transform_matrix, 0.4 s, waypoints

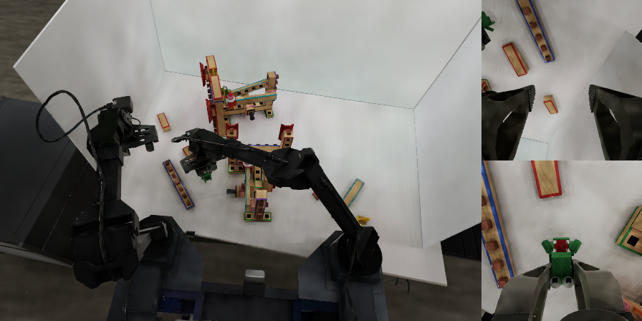R 269 181 81, 0 1 -100, 47 -88 -1, 20. L 234 362 264, 20 6 -98, -28 96 0, 55. Camera -197 31 996, 50 3 -87, 7 -100 1
right matrix: 0.882 0.471 0.003 0.269 0.471 -0.882 0.010 0.181 0.007 -0.008 -1.000 0.081; gripper: 0.020
left matrix: -0.939 -0.283 0.197 0.234 -0.277 0.959 0.055 0.362 -0.205 -0.003 -0.979 0.264; gripper: 0.055

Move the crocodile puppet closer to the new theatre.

right matrix: 0.872 0.488 0.034 0.263 0.486 -0.872 0.058 0.198 0.058 -0.034 -0.998 0.088; gripper: 0.000
left matrix: -0.938 -0.285 0.199 0.234 -0.279 0.959 0.056 0.362 -0.206 -0.003 -0.978 0.265
